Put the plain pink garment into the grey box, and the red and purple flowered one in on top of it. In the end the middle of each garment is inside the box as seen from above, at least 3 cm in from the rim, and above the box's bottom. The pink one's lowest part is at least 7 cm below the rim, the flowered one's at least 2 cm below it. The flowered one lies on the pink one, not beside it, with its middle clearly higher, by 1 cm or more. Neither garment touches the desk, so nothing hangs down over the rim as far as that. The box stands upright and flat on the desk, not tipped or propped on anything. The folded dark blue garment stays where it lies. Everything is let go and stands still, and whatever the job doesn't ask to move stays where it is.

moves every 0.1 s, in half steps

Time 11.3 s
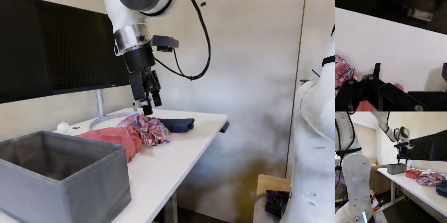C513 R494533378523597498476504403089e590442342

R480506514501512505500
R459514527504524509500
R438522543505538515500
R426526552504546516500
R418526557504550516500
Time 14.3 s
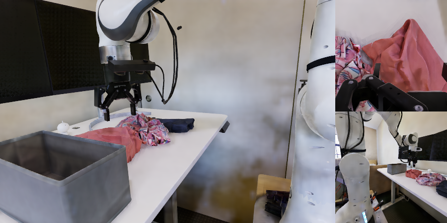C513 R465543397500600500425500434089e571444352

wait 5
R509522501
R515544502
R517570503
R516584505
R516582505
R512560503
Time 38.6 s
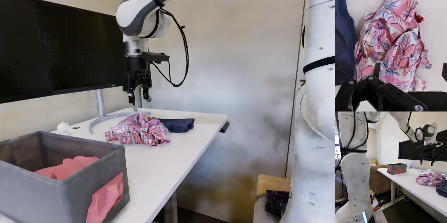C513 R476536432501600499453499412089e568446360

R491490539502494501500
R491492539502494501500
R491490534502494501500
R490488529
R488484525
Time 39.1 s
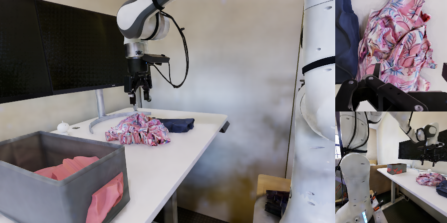C513 R476537435501600499454500411089e567446361

R489484523
R490482522
R492486518
R496492511
R500496504
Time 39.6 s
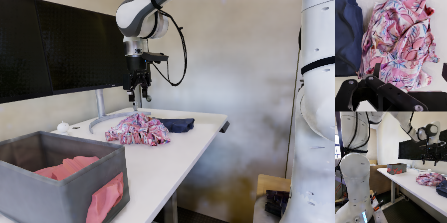C513 R474535438499600501456500410089e566447361

hold
R503500495
R503500495
R503498495
R502498497
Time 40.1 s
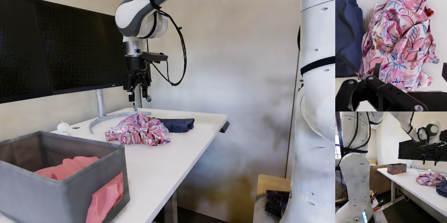C513 R475535438500600500456500410089e565447362

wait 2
R503524502
R506550506500498500500
R508580510
R508602514501496503500
R509604517
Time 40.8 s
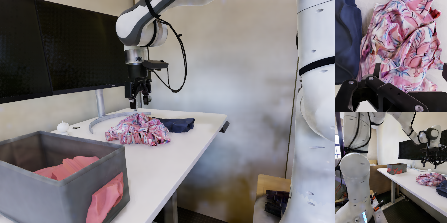C513 R475542438501600499457500410089e563448363

R508602514
R506592510502496504500
R503582506
R502558504
R502548501
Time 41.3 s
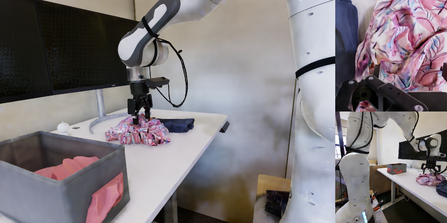C513 R476559440502600498458499409089e559451366

R502540501
R502538501
R502538501
R502534501
R502532501
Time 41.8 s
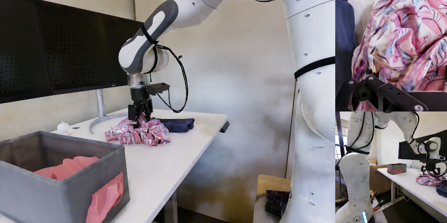C513 R476564440502600499458499409089e557452367

R500528500
R501528498
R501526498
R504524498
R504520498
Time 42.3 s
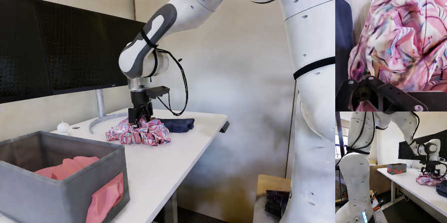C513 R476568440501600499458499409089e556452368

R503514499
R501510498
R501508498
R502506497
R502504497
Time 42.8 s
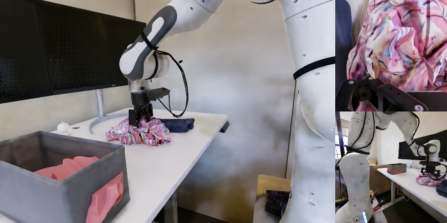C513 R476569441500600500459500409089e556452368

R503502495
R503500495
R504498493
R503496495
R502496497
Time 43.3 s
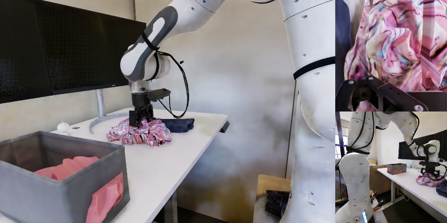C513 R476570440500600500459500409089e556452368

R501496498
R500496500
hold
hold
hold
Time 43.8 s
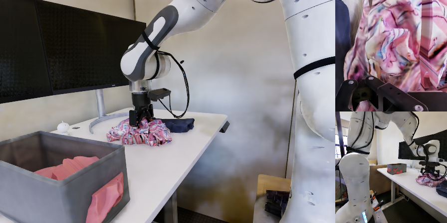C513 R477569440500600500459500409089e556452367

hold
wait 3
R499500502500500500460
R499500502500500500460
R499500502500500500460
R500500500500500500460
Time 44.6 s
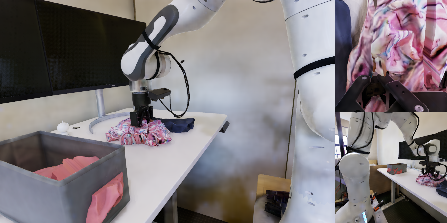C513 R477569440499600500459500409062e557452367

R500502500499500497460
R501508498499500497460
R502516497498500496460
R502516497498500496463
R501516498498500496473
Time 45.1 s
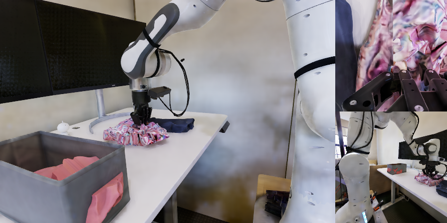C513 R476567440499600500459500409019e557451367

R502514497499500497482
R501514498499500497482
R501514498499500497482
R501514498
R501514498
R501512498
R501512498
R501512498
R501512498
R501512498
R501512498
R501512498
R501512498
R501512498
R501512498
R501512498
R501512498
R501512498
R501512498
R501512498
R501484498
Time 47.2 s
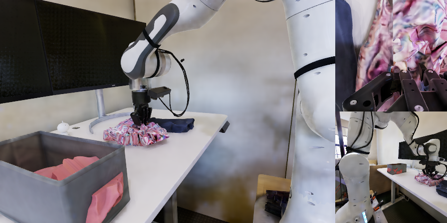C513 R476567440499600500459500409018e557451367

R501454498
R501418498
R500386500
R499350502
R498324503
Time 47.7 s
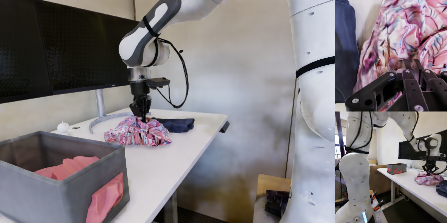C513 R476559439500600497459498409011e560450366

R499360506506502501489
R497358498506504501493
R494354487507504500493
R483344465505506499493
R474332445507506500493
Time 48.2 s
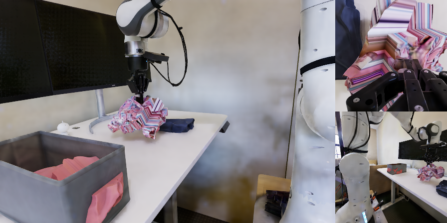C513 R475533435500600496459496409008e566447361

R465344417507506500493
R461360401509504501493
R463394400509504501493
R467422409509506501493
R473440419507506500493
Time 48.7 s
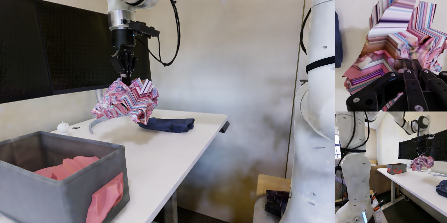C513 R467515415500600496459497409008e570445356

R483454446507506500493
R480458447507506500493
R479460441509506501493
R474458429509506501493
R480460442508504502493
